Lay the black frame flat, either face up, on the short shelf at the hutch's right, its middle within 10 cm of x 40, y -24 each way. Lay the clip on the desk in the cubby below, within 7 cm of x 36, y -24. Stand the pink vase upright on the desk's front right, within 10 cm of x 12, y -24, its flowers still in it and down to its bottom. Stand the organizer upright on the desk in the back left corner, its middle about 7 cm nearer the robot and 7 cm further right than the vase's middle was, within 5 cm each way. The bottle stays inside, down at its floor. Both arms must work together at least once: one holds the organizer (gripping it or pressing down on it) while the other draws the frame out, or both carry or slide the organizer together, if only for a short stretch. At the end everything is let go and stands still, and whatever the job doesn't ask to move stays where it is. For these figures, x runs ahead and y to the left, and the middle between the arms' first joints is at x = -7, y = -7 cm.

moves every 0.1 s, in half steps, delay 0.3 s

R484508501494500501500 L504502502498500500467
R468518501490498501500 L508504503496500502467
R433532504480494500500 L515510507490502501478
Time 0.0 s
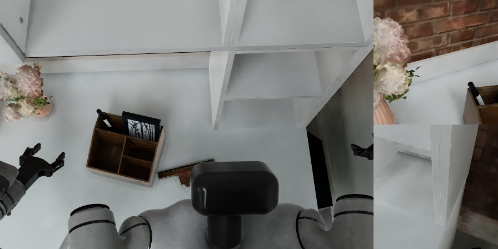C570 R617751328474583550590501544064e623718252 L412750323529560575593500464065e428730243

R407546506470494503500e517492552 L523514510488502501494
R391548508468492501500e517490572 L531518515484502505500e492496503
R393546506468494499500 L537522515478502504500e485494507
R387544506470492497500 L539524518475502506500
R385542503474494498500 L540526520473502508500
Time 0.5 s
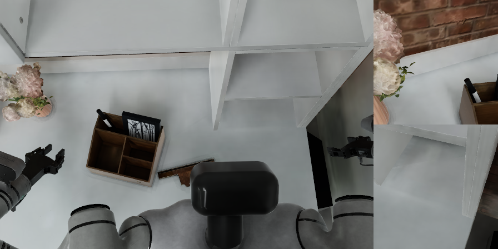C570 R601759328471590533589513543064e624719261 L416752324529566570593497464033e427730245

R379540501478496496500e467508599 L546526520473504508500
R378538497480498494500e457506596 L544524520473504508500
R380532493489500491500 L547522518473504506500e463480551
R377532489493502491500 L547522518473504508500e461474553
R373528480497502492500 L545520516477502512500
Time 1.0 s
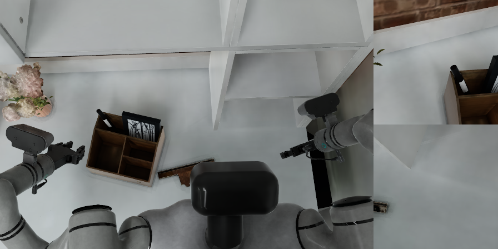C570 R572771327474596507589522539064e618721285 L427759328527581552593491466032e422729253

R374526476499504490500e401514569 L547516516479502512500
R372524470501504490500e394504563 L551514511481500512500
R374524472505504490500 L551512509485498515500e490478567
R375522466507504491500 L552512505489498515500e489476557
R373522462507504489500 L542508504493498515500
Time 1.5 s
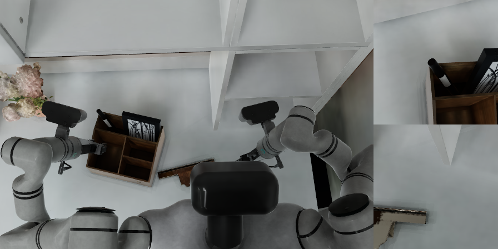C570 R542780322484599502594515531064e597726303 L440765331521593531594489469032e417725269

R379520463507504489500e368478518 L534504501495498514500
R385518461505504490500e380446533 L532502499497500512500e504484547
R418512474505500494500 L524502500499500508500e491476529
R449506485504498496500 L512498503
R479504492e473470514 L504498502
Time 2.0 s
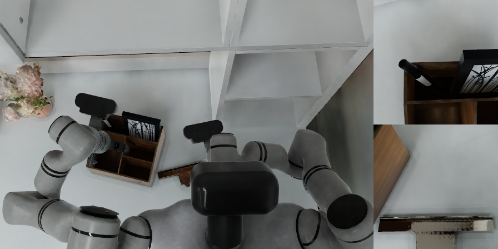C570 R509787313496600508597502523064e565724311 L453769331508597521597498474032e418722284

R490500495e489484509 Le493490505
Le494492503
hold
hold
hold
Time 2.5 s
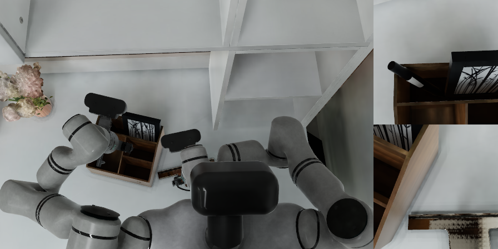C570 R503788310497599510597500524064e555717315 L454769331506597522597500474032e416719287

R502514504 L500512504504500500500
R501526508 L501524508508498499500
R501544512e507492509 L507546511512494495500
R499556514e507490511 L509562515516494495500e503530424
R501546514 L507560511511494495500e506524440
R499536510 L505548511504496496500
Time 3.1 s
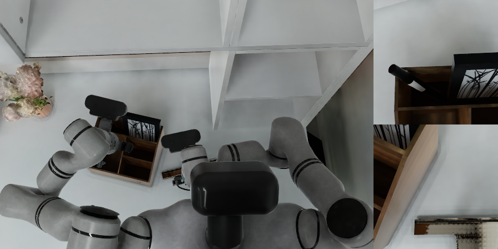C570 R503793311497599510597500524064e556717315 L454773334507596528597501474032e416721282

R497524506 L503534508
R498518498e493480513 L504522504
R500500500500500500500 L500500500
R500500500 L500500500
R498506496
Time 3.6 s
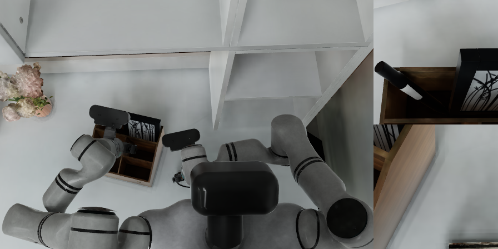C570 R502799315497599512597500524065e556716316 L456784336508594533597500477032e418726273

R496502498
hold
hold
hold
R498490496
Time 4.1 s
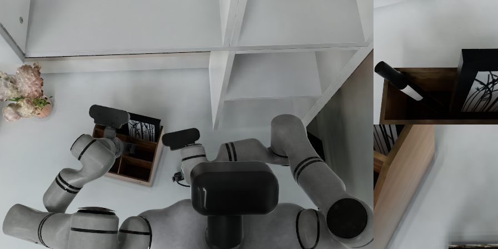C570 R503799316497599511597500523065e556716316 L456783336508594533597500477032e418726272

R503478494
R521466492
R537458493e525464532
R563468494e549464537
R582478500
R592488500498500498500
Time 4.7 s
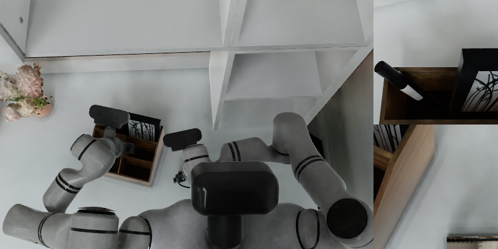C570 R506793313497599511597501523065e560714318 L456784336508594533597500477032e418726272

R590490500
R568494500
R546496500
R522498502
R510500503
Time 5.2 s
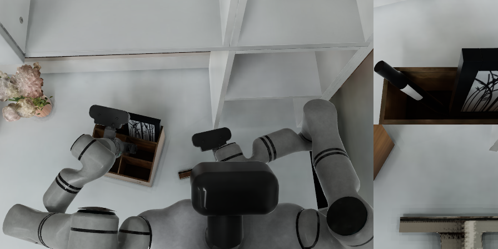C570 R523789312497599510597501524065e574710323 L456784336508594533597500477032e418726272

hold
hold
R494502497
R486504497498500500500
R468510495496500500500
R456514494494500499500
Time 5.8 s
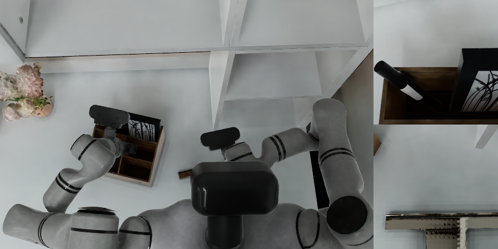C570 R527789312497599510597500524065e577710323 L456784336508594533597500477032e418726272

R460522494
R472530497
R486534505
R491536507
R495532506
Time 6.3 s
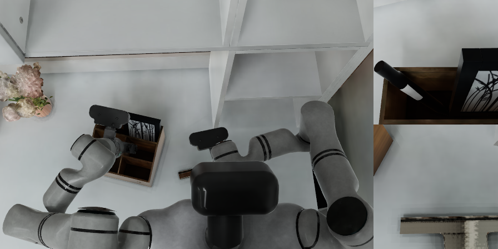C570 R520794312498600507597500523065e572712322 L456784336508594533597500477032e418726272

R496528504e496496502
R498520502e495490506
R500510504
R500504504
hold
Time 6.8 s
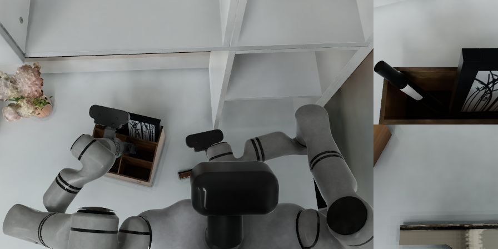C570 R518801313498600507597501524065e571713321 L456784336508594533597500477032e418726272

hold
hold
R500500500498500500460 L500500500500500500468
R500500500498500500460 L500500500500500500468
R498500500500500500460 L500500500500500500480
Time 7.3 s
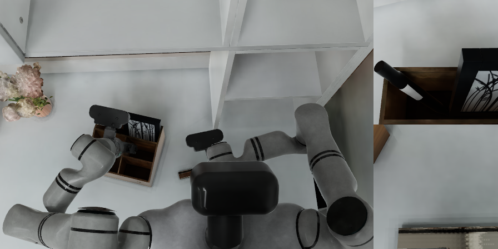C570 R518802314498600507597501523065e570712321 L456784336508594533597500477032e418726272

R500500500500500500460
R500500500500500500460
hold
hold
hold
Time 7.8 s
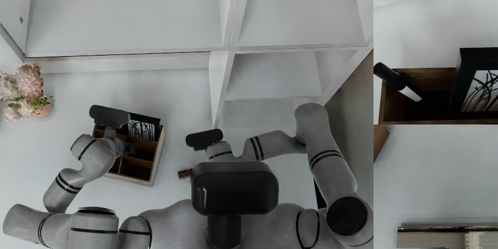C570 R518802314498600507597501524055e571712322 L456784336508594533597500477003e418726272

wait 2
R507488507504498502490
R517476516510496505490
R546472546519494508490
R570472569527492509490 L500498500
R590480587533494509490 L498492502500504500497
R594488591533492509490 L496486504
R600494594533494509490e640496445 L484482517502516500497
R600496596535494509490e640502420 L473482528504528500497
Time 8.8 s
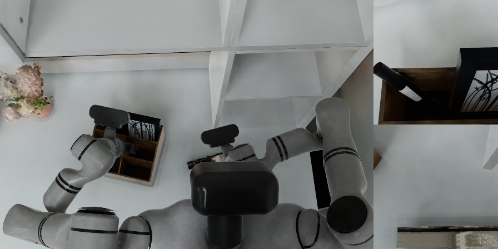C570 R527796323490597521595503530055e585709322 L456784336508594533597500477003e417725272

R600504594533496509490 L463486535504532500497
R594508595533496509490 L461492535502534500497
R572514595533496509490e573552364 L469498529502526500497
R550520585529496509490e534602330 L481502526502518498497
R524532548513504511490 L495504516502510498497
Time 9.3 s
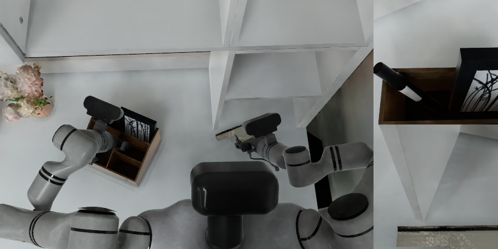C570 R551795350477583551592501539055e615708305 L449782340515595529588500453003e412719273

R500532522503504510490 L499504512
R484512519504498504490e482528482 L503502508
R495512506e484526480 L504502504
R496512496
R499510494
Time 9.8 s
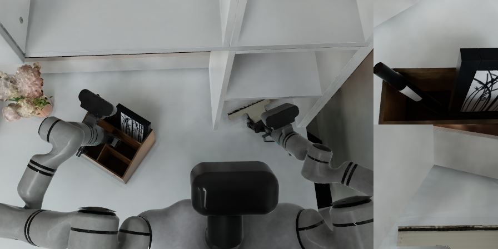C570 R557799364472573563591499542056e621719285 L446783343518594528584500446003e410716274

R501508492
R503508492
R503508492
R503508492
R503508492
R503508494
R503508494498500500514
R503508492498500500510
R503508492498502500508
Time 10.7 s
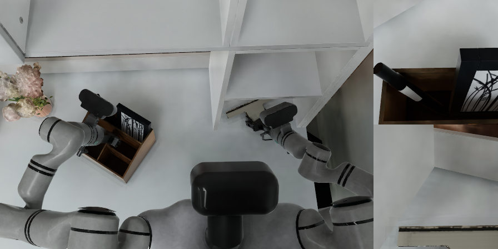C570 R556799365472572563591499541055e619722283 L446784344518594529584500446003e410717274

hold
R498498502
hold
hold
R502494496
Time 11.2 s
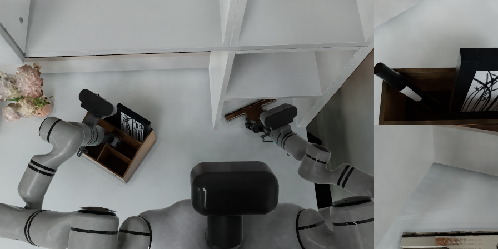C570 R557801364472573562591500541063e619722282 L446784344518594529584500446003e410717274

R505488488
R513476473500498500500
R518466461e519494448
R496460451496492504500e517492449
R469460441493488509500
R433458446493480513500
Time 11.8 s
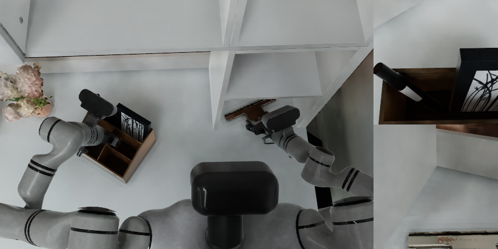C570 R558795360471572563590499543063e622720280 L446784344518594529584500446003e410717274

R412464448493476513500
R396464454495474516500e488510523
R392470454493474515500e478520524
R383468459492476517500
R381462465497476516500
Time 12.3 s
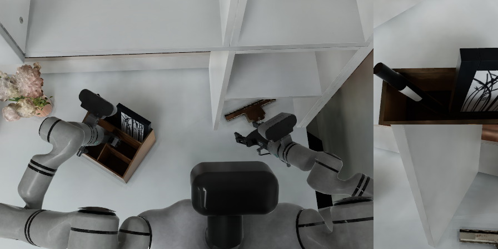C570 R540785346453571551581511558063e623718278 L446784344518594529584500446003e410717274

R382458477499478512500
R381456485499478510500
R380450497503480510500
R383448505505482511500e422526557
R387448508505482509500e419520553
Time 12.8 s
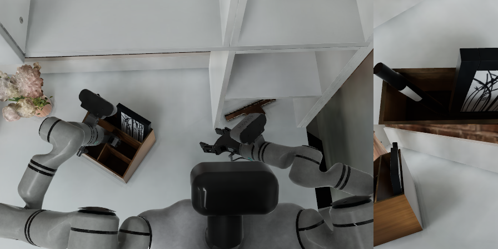C570 R511776339436567538566523572063e613723290 L446784344518594529584500446003e410717274

R391452506503484508500
R419462505503488506500
R446474501502492504500
R476490500
R490498499
